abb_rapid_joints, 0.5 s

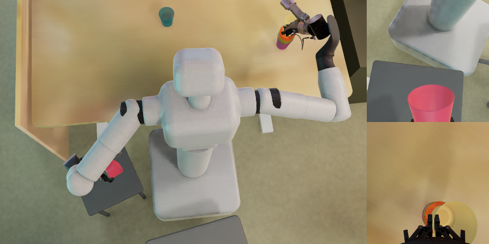R joints -22 70 29 -104 23 50 53, 421 -438 193, 51 21 -83, 56 -81 14, 3. L joints 71 43 -11 -83 12 -16 -33, -86 422 -159, 4 -31 -95, -87 -48 12, 59. Camera -450 96 1760, 29 -3 -96, -9 -100 0
T_ROB_R: MoveAbsJ [-21.8,69.6,28.7,-103.7,23.4,49.6,53.1], vmax, fine, tool0;
T_ROB_R: g_MoveTo 3.4;
T_ROB_L: MoveAbsJ [71.0,42.8,-11.1,-82.6,11.8,-15.9,-32.9], vmax, fine, tool0;
T_ROB_L: g_MoveTo 59.2;

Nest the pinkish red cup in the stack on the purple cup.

T_ROB_R: MoveAbsJ [-21.0,66.9,21.7,-101.7,24.0,45.5,47.2], vmax, fine, tool0;
T_ROB_R: g_MoveTo 0.0;
T_ROB_L: MoveAbsJ [75.3,45.6,-20.5,-91.5,-9.8,-28.3,-54.4], vmax, fine, tool0;
T_ROB_L: g_MoveTo 30.0;
